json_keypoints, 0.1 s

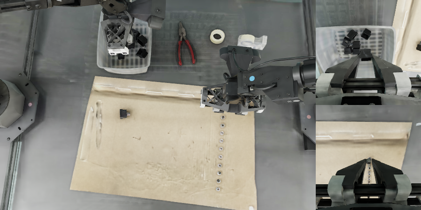R 10 -163 50, 1 2 -100, -6 -100 -2, 7. L 176 105 124, 2 -11 -99, -100 -1 -2, 23. Camera -168 -18 788, 24 5 -97, 4 -100 -4
{"right": {"points": [8.7, -165.2, 169.7, 11.2, -149.7, 50.0, 9.4, -176.6, 49.5]}, "left": {"points": [173.8, 118.2, 242.8, 154.7, 104.6, 123.2, 197.9, 105.0, 124.0]}}

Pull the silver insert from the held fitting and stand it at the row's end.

{"right": {"points": [9.1, -166.6, 165.0, 14.1, -156.5, 45.2, 12.7, -176.5, 45.1]}, "left": {"points": [175.7, 113.8, 240.7, 166.4, 99.2, 121.5, 186.4, 99.3, 121.6]}}
